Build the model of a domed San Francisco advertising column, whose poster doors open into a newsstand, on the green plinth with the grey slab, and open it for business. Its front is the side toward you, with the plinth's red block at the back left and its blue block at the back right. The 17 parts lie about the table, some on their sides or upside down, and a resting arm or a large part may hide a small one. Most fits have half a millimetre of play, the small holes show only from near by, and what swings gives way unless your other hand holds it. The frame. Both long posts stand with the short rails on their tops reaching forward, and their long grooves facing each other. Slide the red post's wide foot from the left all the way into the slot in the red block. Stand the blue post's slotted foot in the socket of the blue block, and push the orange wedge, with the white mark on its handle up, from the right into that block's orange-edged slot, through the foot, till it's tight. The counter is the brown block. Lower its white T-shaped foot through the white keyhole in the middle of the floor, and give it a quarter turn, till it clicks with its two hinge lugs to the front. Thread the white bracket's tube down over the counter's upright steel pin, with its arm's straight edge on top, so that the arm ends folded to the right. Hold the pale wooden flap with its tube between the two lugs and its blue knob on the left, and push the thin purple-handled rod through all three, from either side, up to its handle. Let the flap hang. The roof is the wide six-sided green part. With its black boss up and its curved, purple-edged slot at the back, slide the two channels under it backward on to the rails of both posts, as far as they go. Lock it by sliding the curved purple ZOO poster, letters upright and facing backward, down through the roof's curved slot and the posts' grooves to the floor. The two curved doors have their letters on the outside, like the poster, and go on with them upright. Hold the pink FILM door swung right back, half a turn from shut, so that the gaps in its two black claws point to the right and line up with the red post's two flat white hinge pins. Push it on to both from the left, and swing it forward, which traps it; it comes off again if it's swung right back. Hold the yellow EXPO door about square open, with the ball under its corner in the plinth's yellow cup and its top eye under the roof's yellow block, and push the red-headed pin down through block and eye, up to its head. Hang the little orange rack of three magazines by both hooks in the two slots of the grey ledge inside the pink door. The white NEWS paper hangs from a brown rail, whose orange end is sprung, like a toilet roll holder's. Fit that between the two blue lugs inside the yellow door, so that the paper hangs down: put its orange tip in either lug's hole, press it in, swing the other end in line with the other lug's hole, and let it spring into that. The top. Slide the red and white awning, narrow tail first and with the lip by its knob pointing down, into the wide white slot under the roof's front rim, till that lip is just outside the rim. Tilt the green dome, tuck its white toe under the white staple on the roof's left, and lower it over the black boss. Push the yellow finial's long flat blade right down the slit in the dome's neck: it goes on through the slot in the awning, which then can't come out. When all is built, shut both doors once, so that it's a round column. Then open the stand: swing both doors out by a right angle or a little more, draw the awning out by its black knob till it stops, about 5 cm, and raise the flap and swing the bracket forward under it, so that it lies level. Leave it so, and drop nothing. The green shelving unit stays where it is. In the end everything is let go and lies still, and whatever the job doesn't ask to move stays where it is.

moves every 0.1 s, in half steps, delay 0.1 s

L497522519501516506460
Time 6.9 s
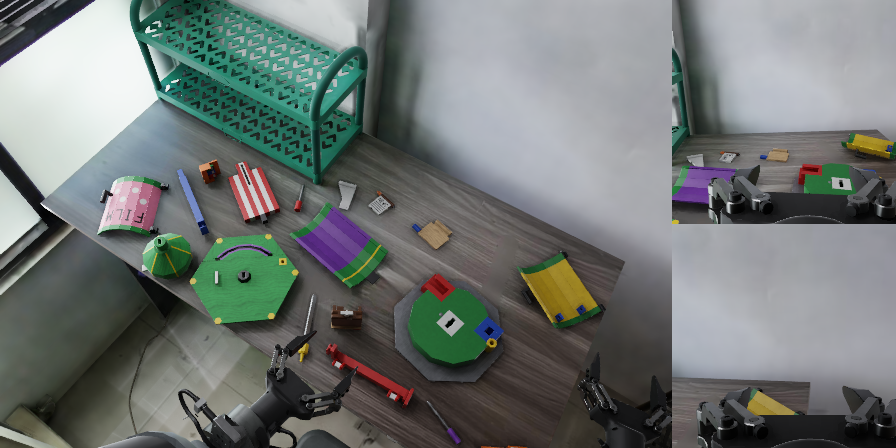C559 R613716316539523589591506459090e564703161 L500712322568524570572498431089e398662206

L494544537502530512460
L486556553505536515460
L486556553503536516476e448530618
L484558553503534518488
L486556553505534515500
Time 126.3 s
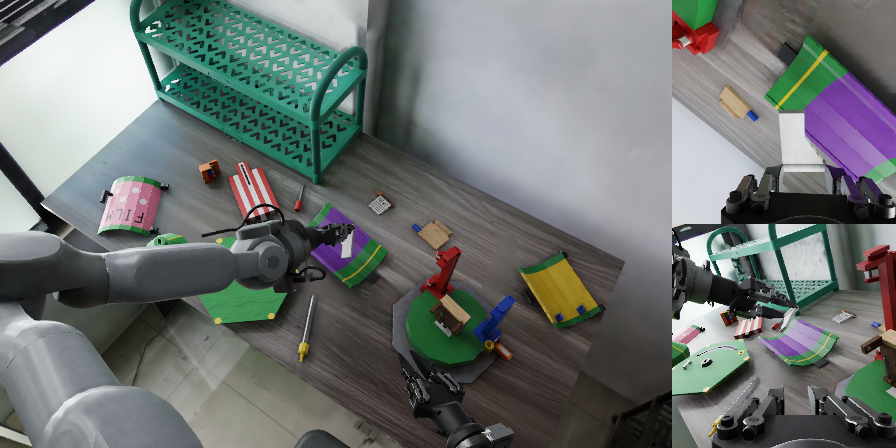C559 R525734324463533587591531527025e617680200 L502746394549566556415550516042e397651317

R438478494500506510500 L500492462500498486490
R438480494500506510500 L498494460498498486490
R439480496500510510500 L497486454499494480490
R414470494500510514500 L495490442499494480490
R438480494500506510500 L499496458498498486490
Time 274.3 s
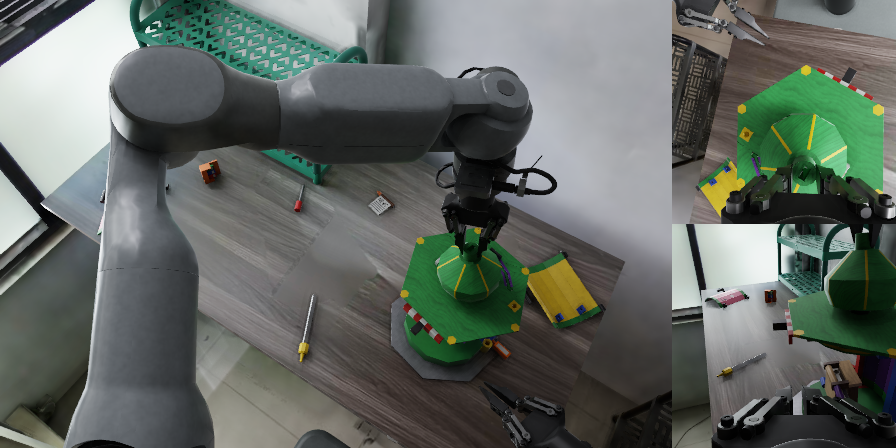C559 R556717305443537573579503561012e633633186 L552692351507599488406511532024e457601342

L505506495509500507490
L503506495509500509490e527474492
L503506495509500509490e533472489
L503506495509500509490
L503506495508500509490
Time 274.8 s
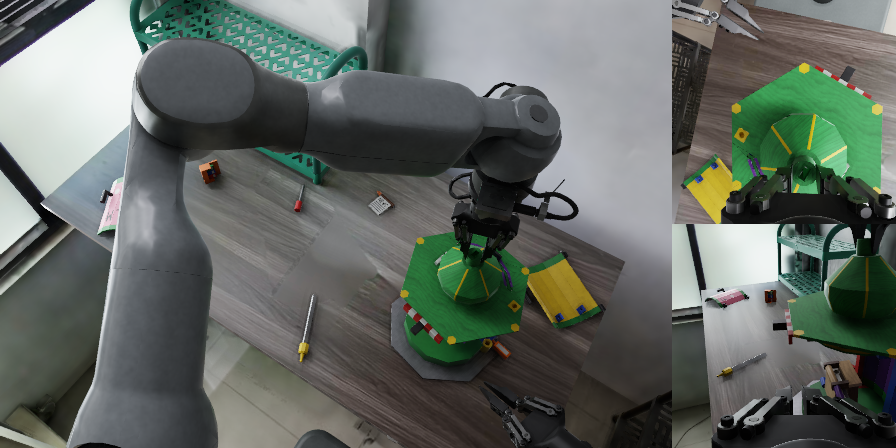C559 R556717305443537573579503561012e633633186 L553693350500600496405502533024e463596341

L503506493508502509490
L502504498505500503490e519482491
Le507486493
hold
hold
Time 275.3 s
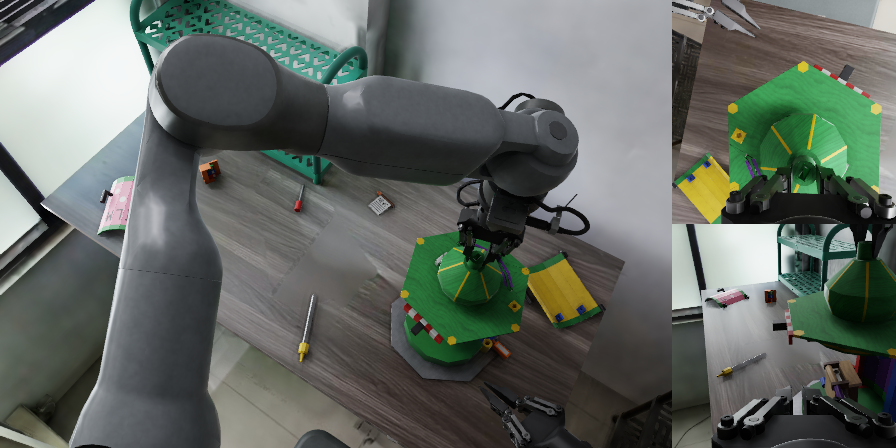C559 R556717305443537573579503561012e633633186 L554694349496600500406497533024e468593339

hold
L500502500500500500514
L500502500500500500511
L500500500500500502509
hold
hold
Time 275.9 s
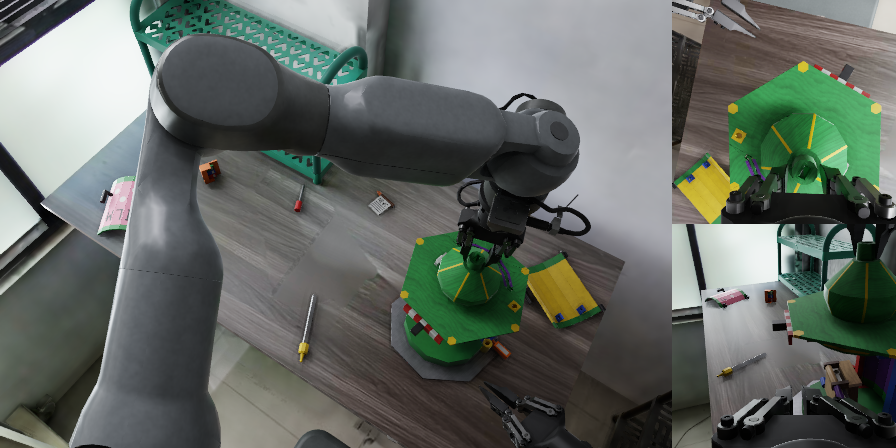C559 R556717305443537573579503561012e633633186 L554694349496600500406496533033e468593339

hold
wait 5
L498470498
L498438498
L481446485503500495500
L458478468507498495500e452454481
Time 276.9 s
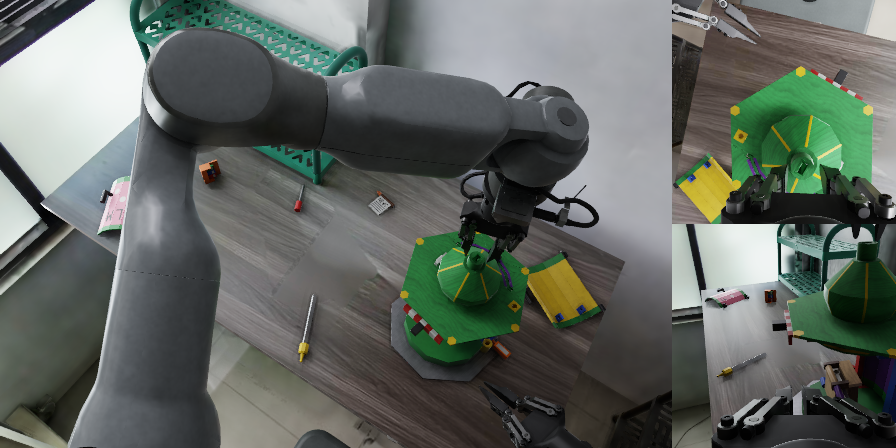C559 R556717305443537573579503561012e633633186 L553686349496600501405496532033e466589337

L463500470e473462482
L463514470
L456530467504498499500
L446538456506498501500
L464524467
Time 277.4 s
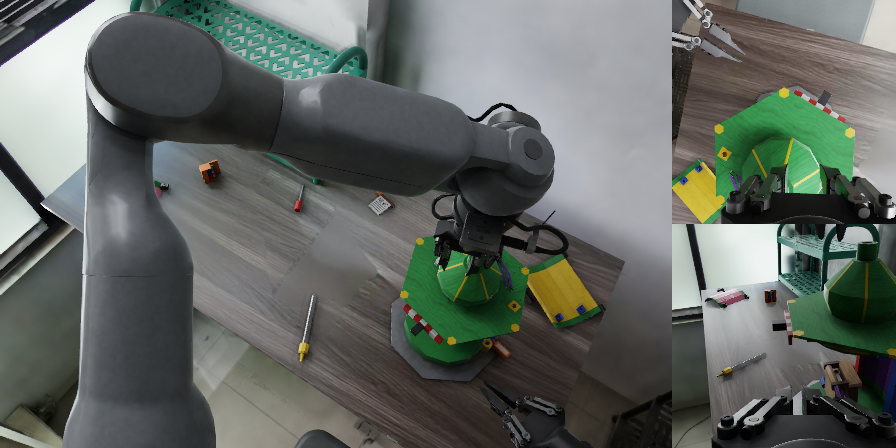C559 R556717305443537573579503561012e633633186 L542691340497600506405496530033e457584335

L465524469502500500500
L458530468506498497500
L446538456
L464524467502500500500
L465524471504498499500
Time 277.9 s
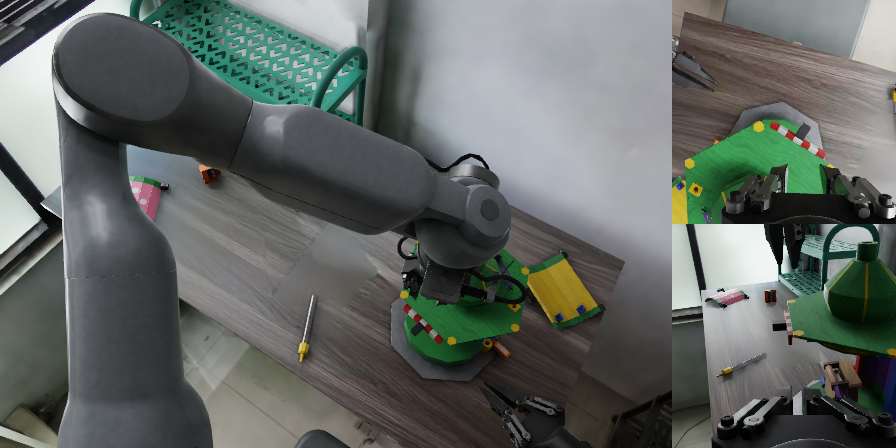C559 R556717305443537573579503561012e633633186 L532698332497600508404495529033e450585336

L458530468506498499500
L444540456504500499500
L465524469
L463528474504500499500e492500499
L458536478508496499500
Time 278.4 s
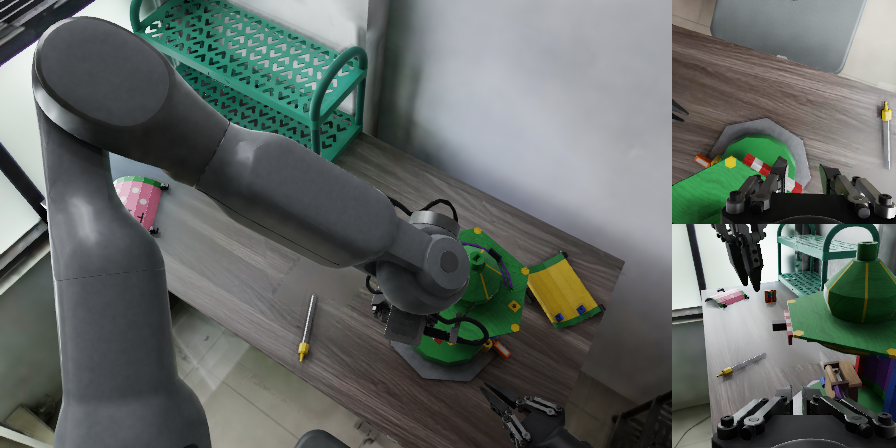C559 R556717305443537573579503561012e633633186 L524704326499599512404495527033e446586336

L442546467506498501500
L464530475
L462534478504498499500
L457542487510496496500
L441554473506496501500
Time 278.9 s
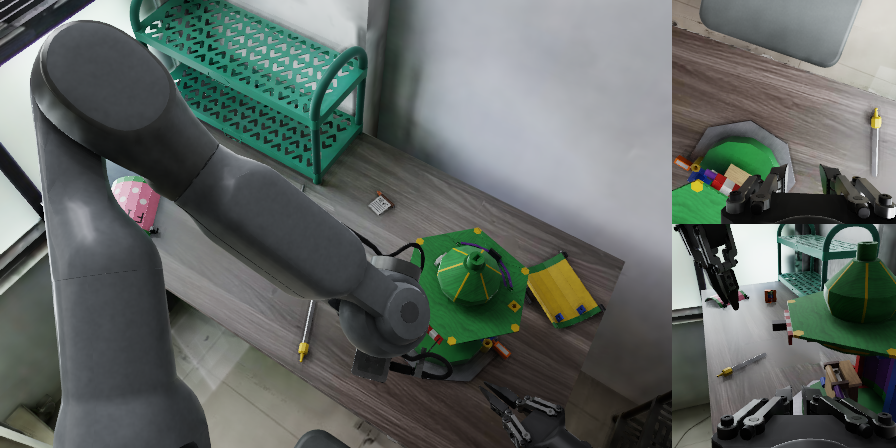C559 R556717305443537573579503561012e633633186 L513714323500598521403495523033e445589337

L462536478
L463538484504498499500
L458546493510498496500
L442558481508496501500
L463536484
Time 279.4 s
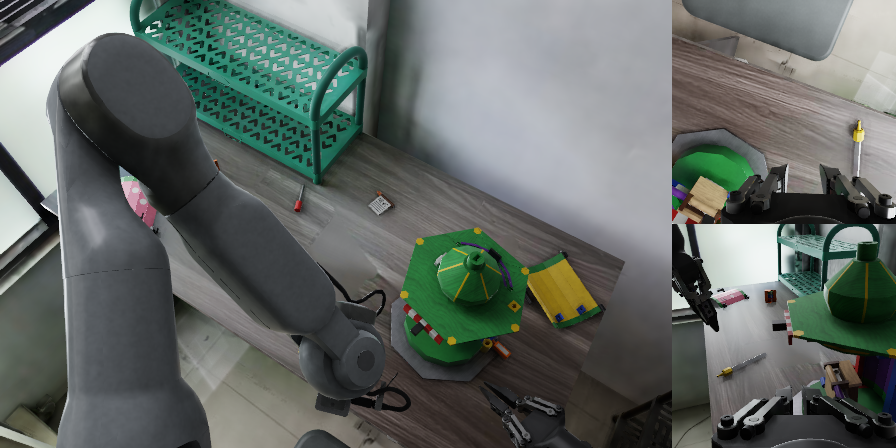C559 R556717305443537573579503561012e633633186 L503724321501596527402495520033e446594339

L464538492502498500500e492542513
L465548508508498497500e484556517
L448562504506494501500
L466540501
L472540513504498499500e448568506
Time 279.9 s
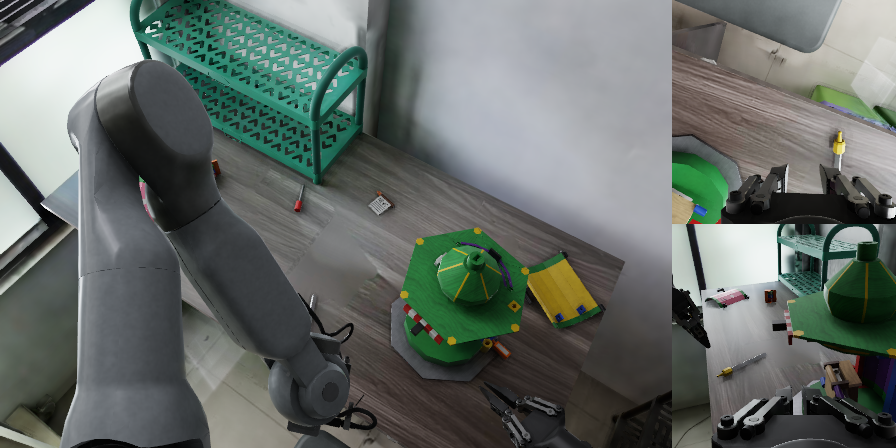C559 R556717305443537573579503561012e633633186 L493736321500595533402494516033e445607343

L472548525510496496500e421592503
L459558521506492499500
L476540514
L480532515504496499500e460542492
L482530517e456548491
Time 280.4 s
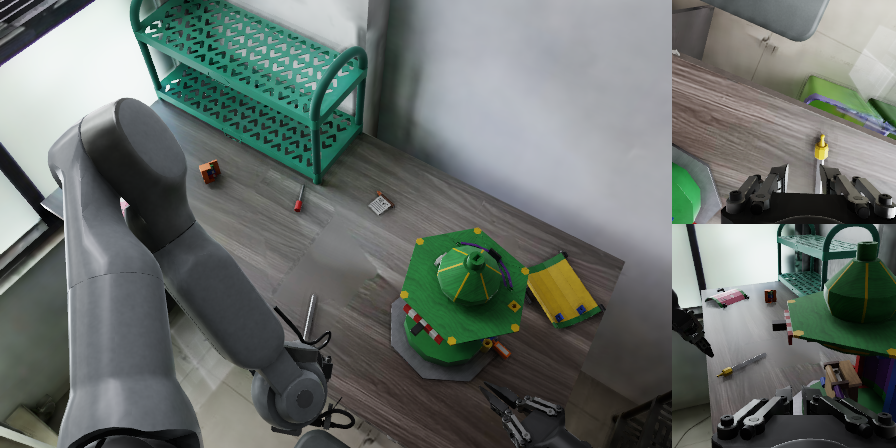C559 R556717305443537573579503561012e633633186 L488745326501592538401495514033e435619343

L480530511502496500500
L488522514
L489520510504498499500e466534487
L491516508e457538485
L490516502
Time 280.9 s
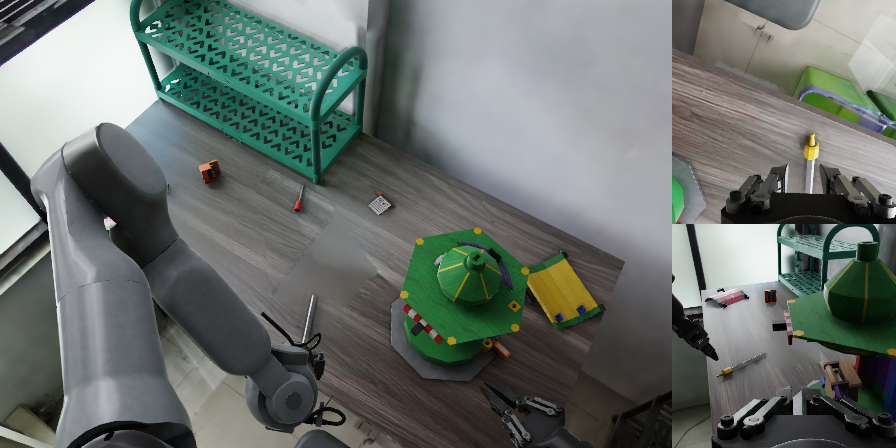C559 R556717305443537573579503561012e633633186 L484751330501591541401495512033e427628341

L495510507
L495510507502500500500e471524486
L493512507e467528485
L494510501
hold
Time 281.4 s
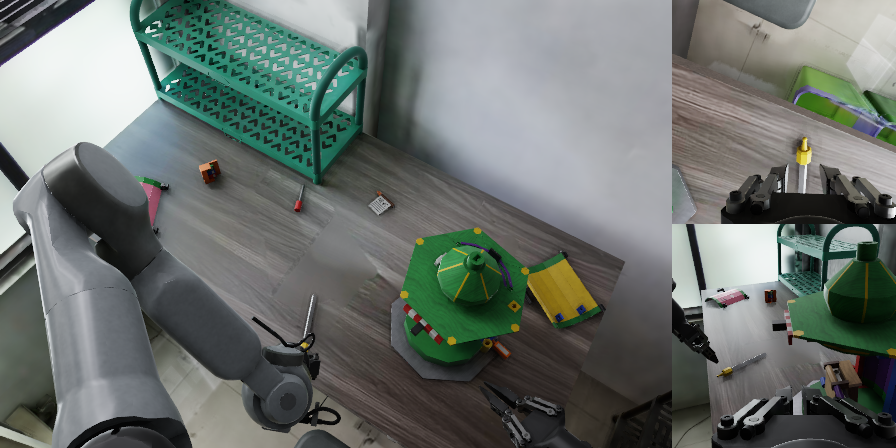C559 R556717305443537573579503561012e633633186 L482754331500591542401495512033e421633338

hold
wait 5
L500522512
L501538520502502500500
L498542523
L499532516e500518498
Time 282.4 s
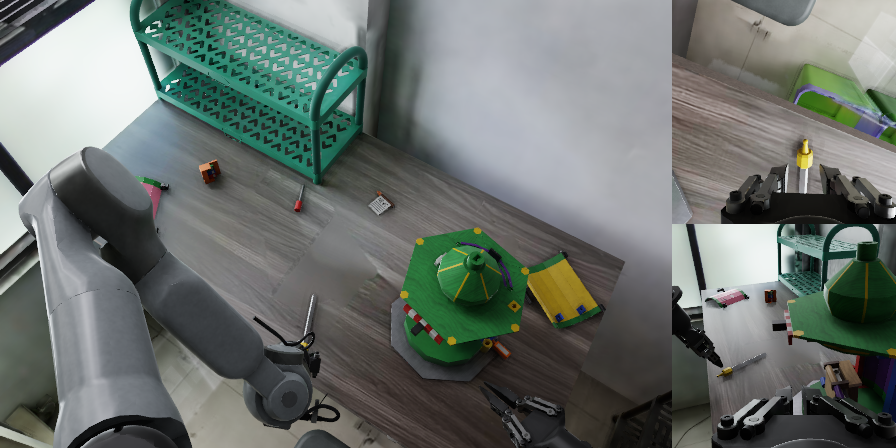C559 R556717305443537573579503561012e633633186 L482760334501590543401495513033e422635338

L498522512500502500500e495514497
L500518510
L497518509
L499516506
L501514506
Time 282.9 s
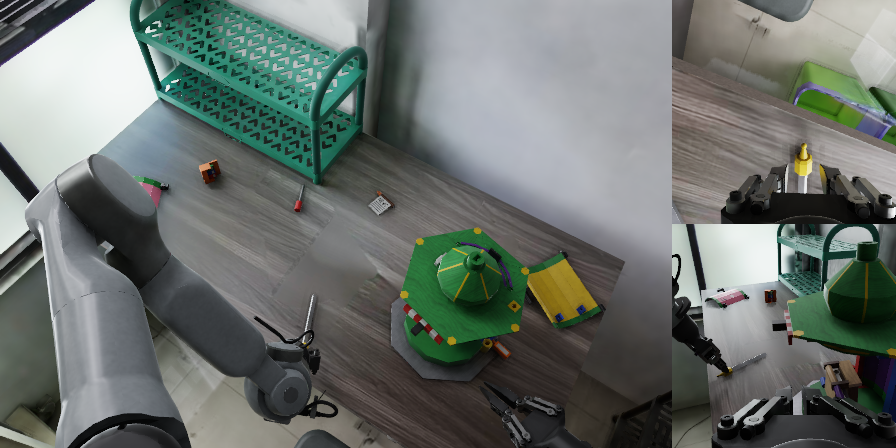C559 R556717305443537573579503561012e633633186 L482764337502590543401496513033e422638338

L503514506
L501514506
L501512506
L500508502
hold
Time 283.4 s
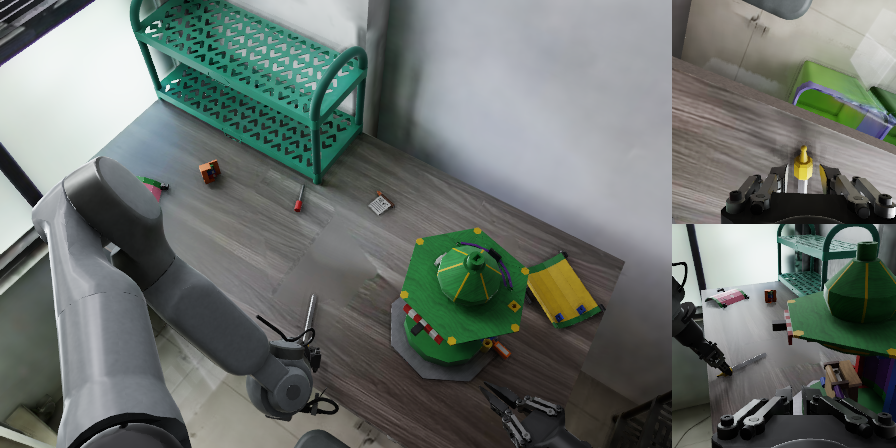C559 R556717305443537573579503561012e633633186 L482767338502590543401496513033e423639338

hold
hold
hold
L500500500500500500466
L500500500500500500466
L500500500500500500478
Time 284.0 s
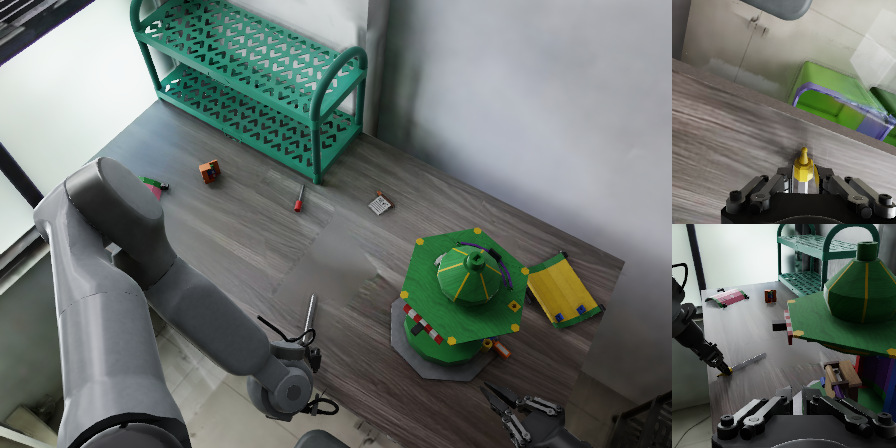C559 R556717305443537573579503561012e633633186 L483768338502590543401495514017e423639338

L500500500500500500483
L500500500500500500483
L500500500500500500483
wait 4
R517458519506508501500 L496460490
R534418537511518504500 L493420481
R537408541513520506500 L487438458
R532424533513518506500 L480478440
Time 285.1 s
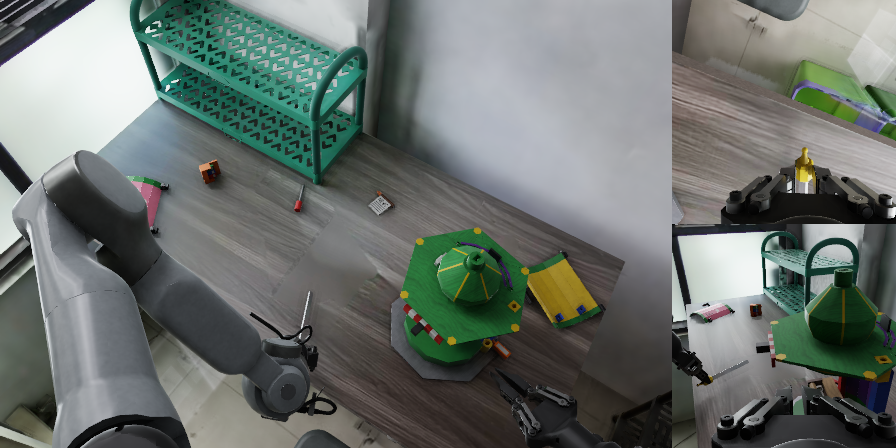C559 R560708309448533579584502555012e633632183 L481759336501590543401495513017e420635337

R527432530511518506500 L466500428
R517456519507512503500 L476500451
R522438525509514503500 L494476448486496498490e458494478
R534414537511520506500 L507450444477490494490e433478464
R523434527509512505500 L528434463474488490490
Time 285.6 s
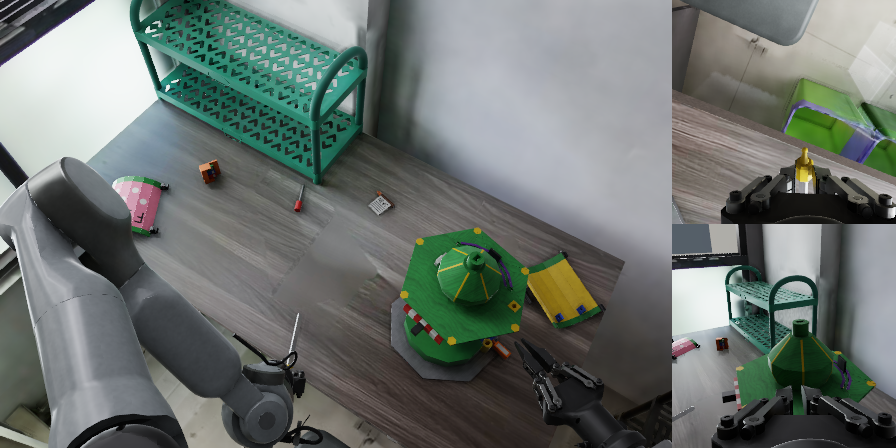C559 R566692316459524588591502542012e632630178 L476755322501593537401496512017e414635334

R508476509e496508490 L545432493476488490490
Re497510494 L546442511484490488490
L545444513484492488490
L542440509478490491490
L546442519484490490490
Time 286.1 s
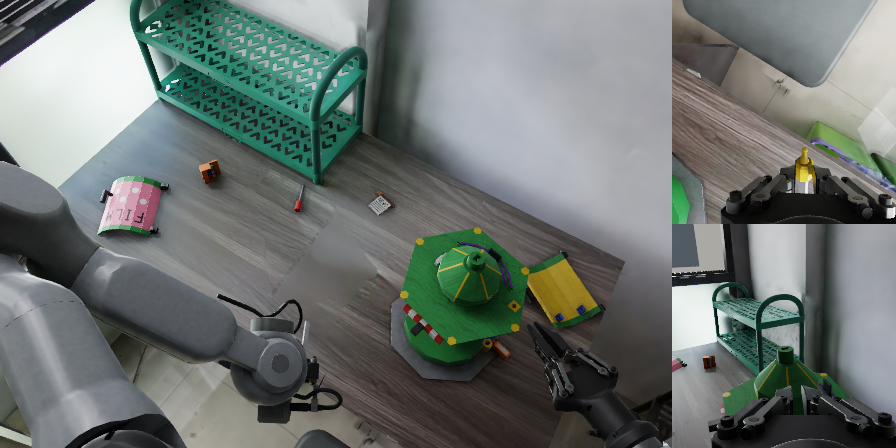C559 R568686319461521590592503539012e631631176 L486739317506599513400506501017e402628327

L544444519485490492490
L541442516479488493490
L540446522482490491490
L540446522484490490490
L541442514481488493490
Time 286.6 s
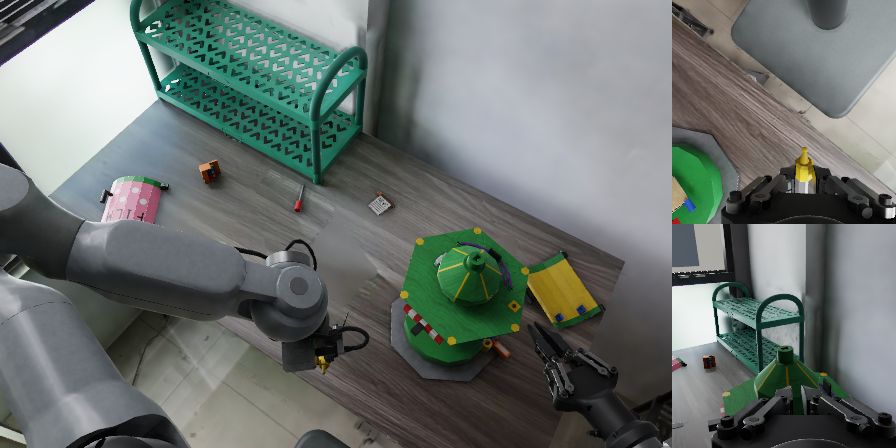C559 R568686319461521590592502539012e631631176 L495727319511599497401511491017e401624325

L539446518483490493490
L540446520483490493490
L541442516479488493490
L539446518483490493490
L537448518483490493490
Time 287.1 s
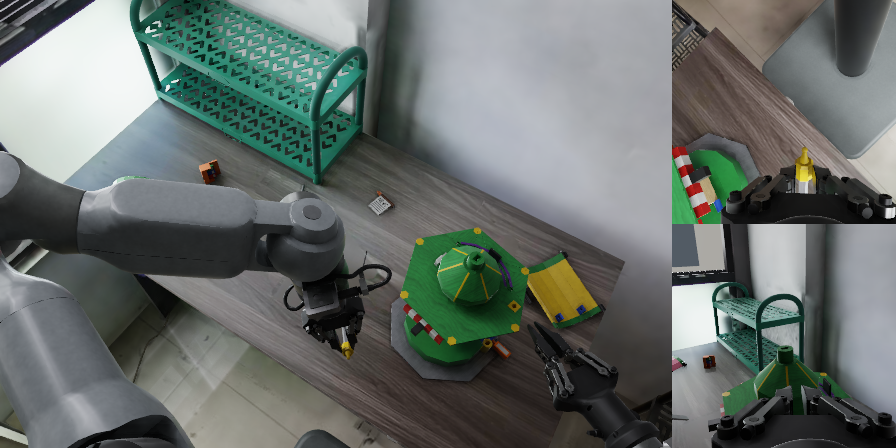C559 R568686319461521590592502539012e631631176 L505714320518596479403513479017e403621327

L541444514478488491490
L537448518483490493490
L537448516483490493490
L540442512479490493490
L537448514483490493490
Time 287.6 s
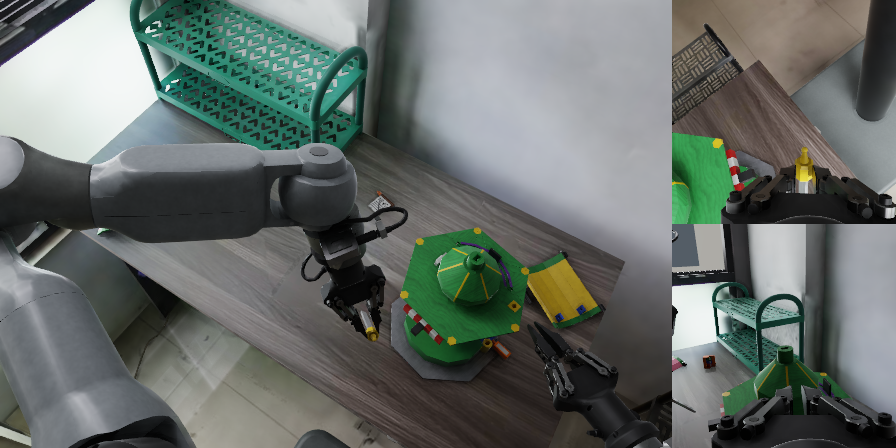C559 R568686319461521590592502539012e631631176 L516699322527588460407513466017e407619330

L537448516483490493490
L540442512479488493490e522478511
L539448516481490493490e522476511
L535450517481490493490
L536446512479488493490
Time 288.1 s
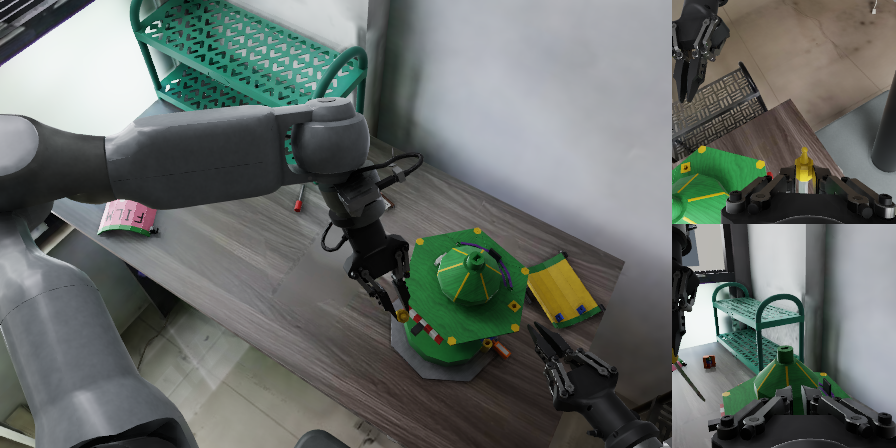C559 R568686319461521590592502539012e631631176 L525685324537577447411511455017e412616333

L536450512483490493490
L536450512481490493490
L538446510477488494490
L534452511481490495490
L536452512481490495490e522484509
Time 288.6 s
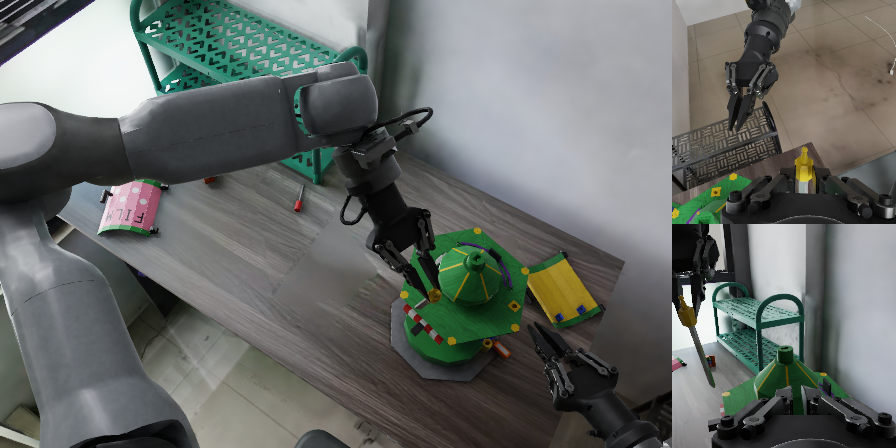C559 R568686319461521590592502539012e631631176 L534672326546565439416508446017e416614335

L541448516479490493490e526482510
L538450520481490493490
L538460534485492494490
L542466544487492496490
L540472546489494496490
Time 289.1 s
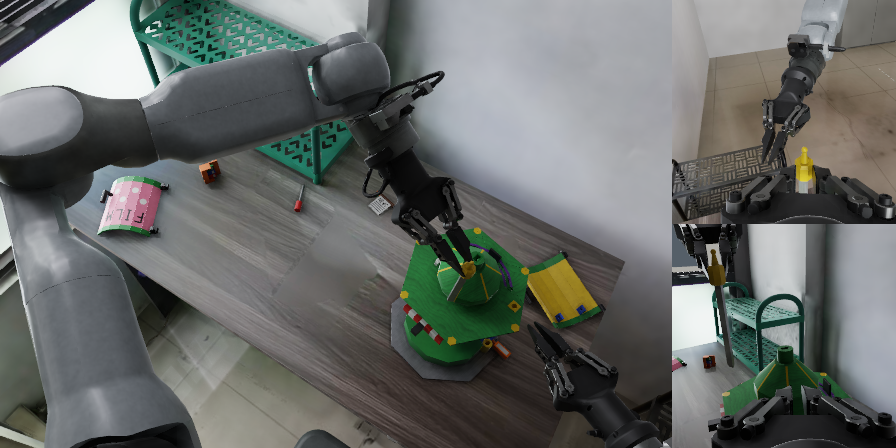C559 R568686319461521590592502539012e631631176 L544660330554551433421502439017e423612338

L532484549493496497490
L524496551
L519498543e538486510
L513498532e527484506
L510500527
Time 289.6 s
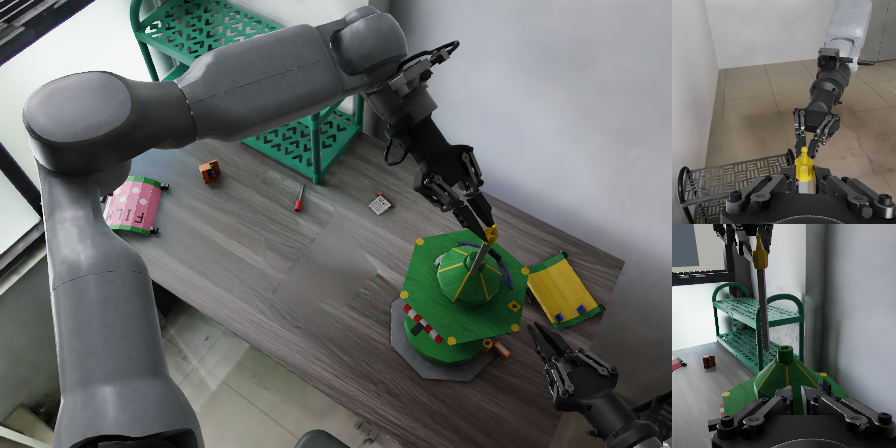C559 R568686319461521590592502539012e631631176 L552658341556547432423500437017e434611341

L510500523
L509502519
L505504515
L505502515
L506500513
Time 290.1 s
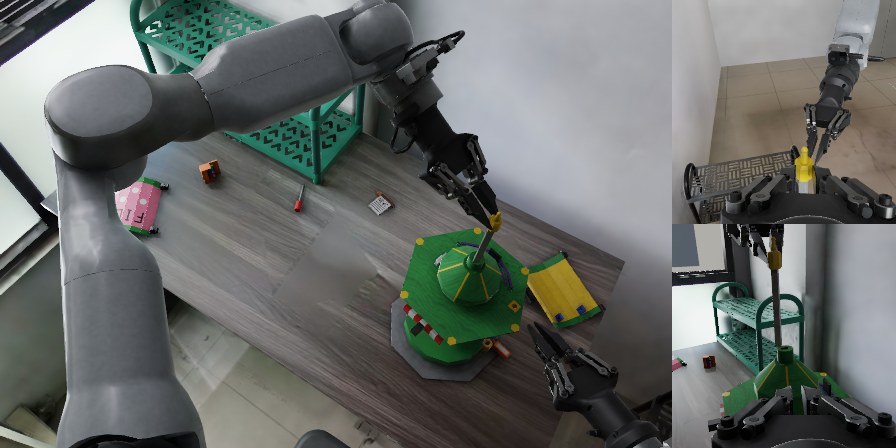C559 R568686319461521590592502539012e631631176 L554658346556547432423500437017e438610342

L508500513
L506500511e514488502
L501500506e510486498
L498500502
hold
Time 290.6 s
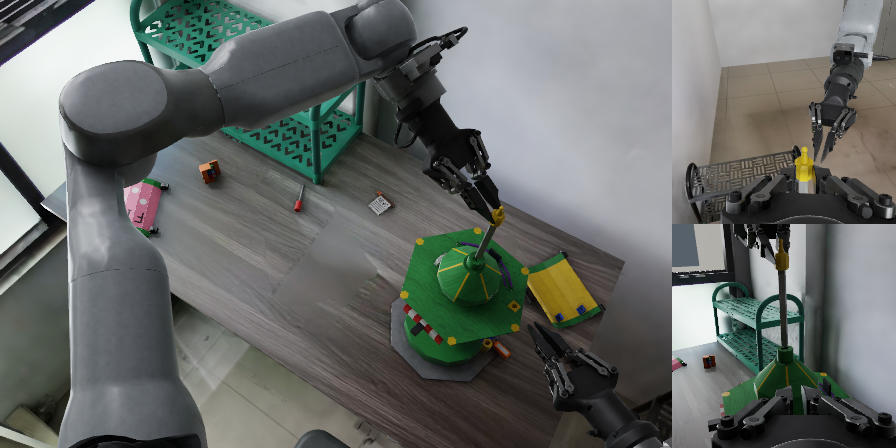C559 R568686319461521590592502539012e631631176 L555658348556547432423500437017e441609343

hold
hold
L500500502
L500504502500498500490
L498504502
L496502501
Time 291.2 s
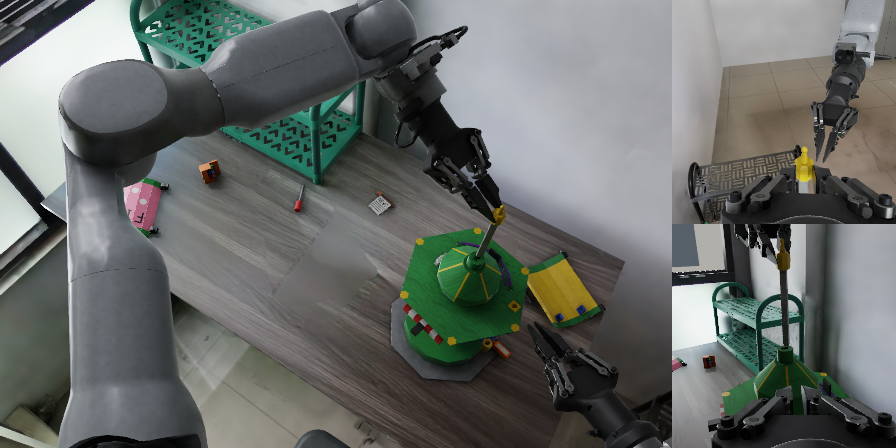C559 R568686319461521590592502539012e631631176 L555658348557547432423501436017e441609343

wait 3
L498504500
L500510500
L500512500
L500514500
L500514500
L500518500
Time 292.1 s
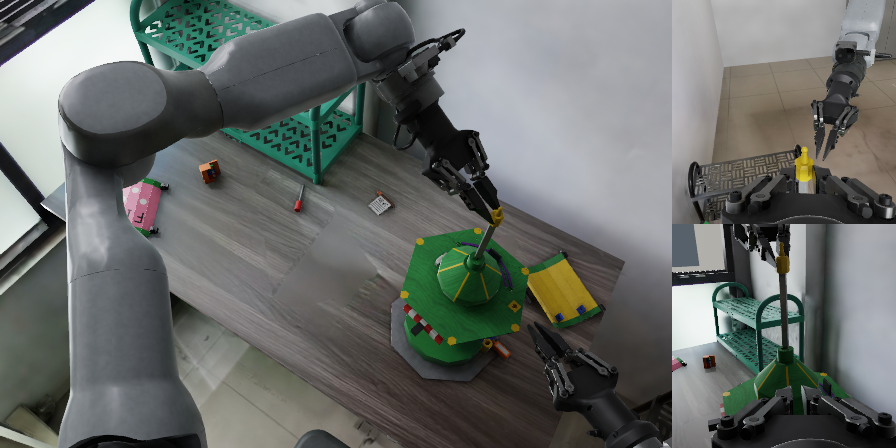C559 R568686319461521590592502539012e631631176 L555659349557547432423501436017e440609343

L500500500
L500500500500500500490
hold
hold
hold
hold
L500498500
L500496500
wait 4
L500498498
L498500498
hold
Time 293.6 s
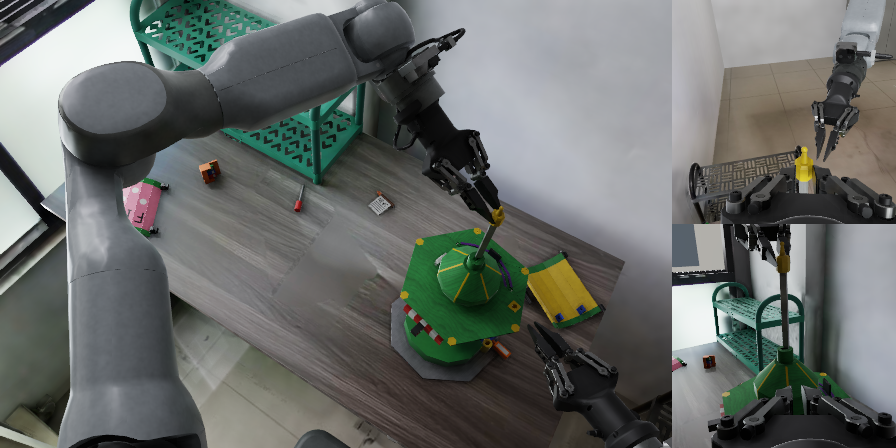C559 R568686319461521590592502539012e631631176 L555659348557546432423501436017e440610343

hold
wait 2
L500504500498498500490
L500506500
L500510500
L500512500
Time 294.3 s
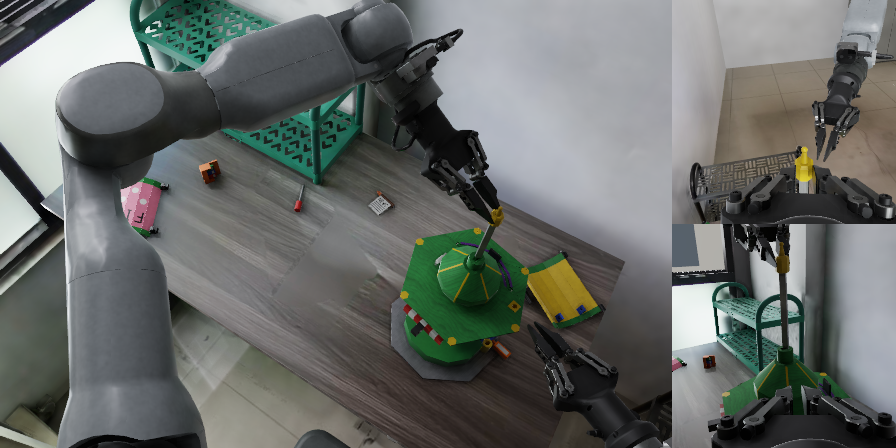C559 R568686319461521590592502539012e631631176 L555659349558546433424501435017e440610343

L500516500
L500500500
L500500500500500500490
hold
hold
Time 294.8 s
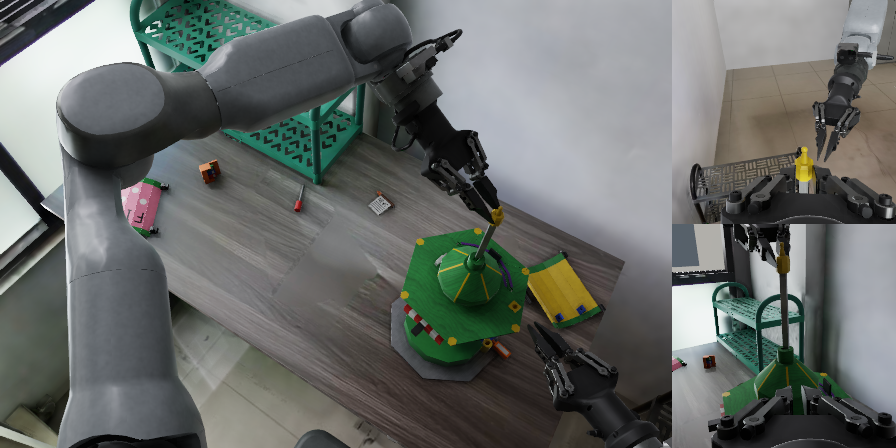C559 R568686319461521590592502539012e631631176 L555659349558546433424501435017e440610343

hold
hold
L500498500
L500496500
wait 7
L502500498
L501502496498500502490
L501502496
L501502496
hold
hold
hold
L500506500
L500508500
L500512500
L500516500
L498520500
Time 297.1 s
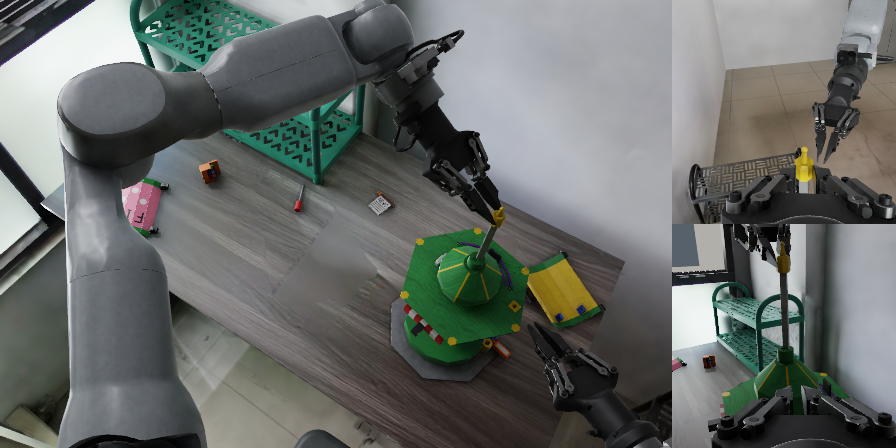C559 R568686319461521590592502539012e631631176 L555659348558545432424501435017e440610343

L500500500
L500500500500500500490
hold
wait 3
L500500500
L500498500
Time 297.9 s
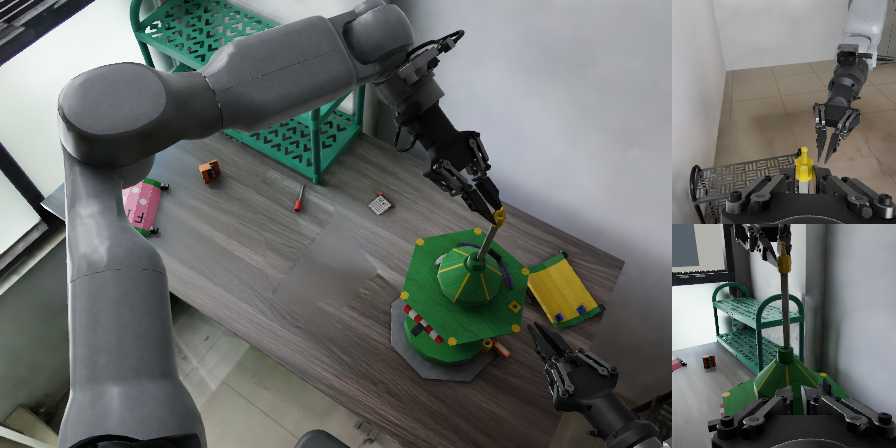C559 R568686319461521590592502539012e631631176 L556659348558545432424501435017e440610343

hold
hold
hold
hold
L496500501
L494500501501500504490
L496500501
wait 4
L500504500
L500508500
L500510500
L500512500
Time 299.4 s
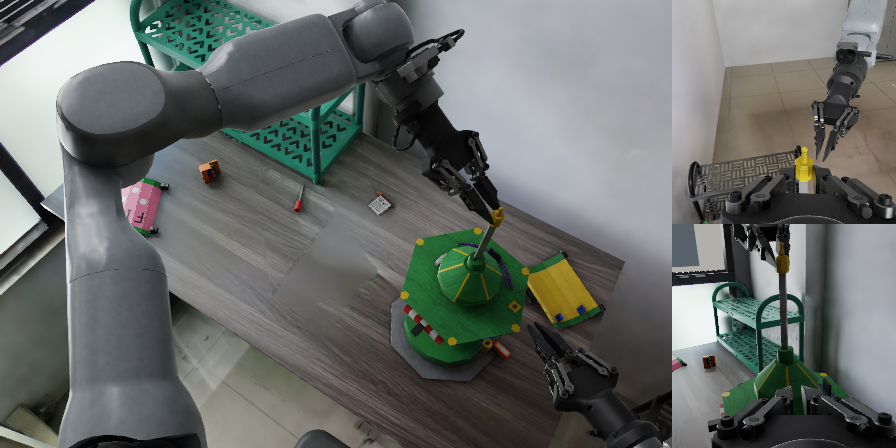C559 R568686319461521590592502539012e631631176 L555659348557546432424500435017e440609343

L500516500
L500500500
hold
hold
hold
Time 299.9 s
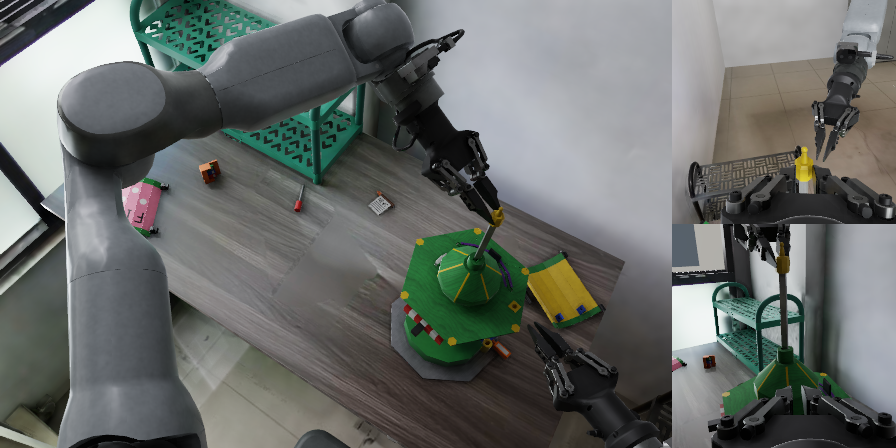C559 R568686319461521590592502539012e631631176 L555659348557546432424500435017e440609343

hold
L500498500
L500496500
L500496500
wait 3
L502500502
L505500503500500498490
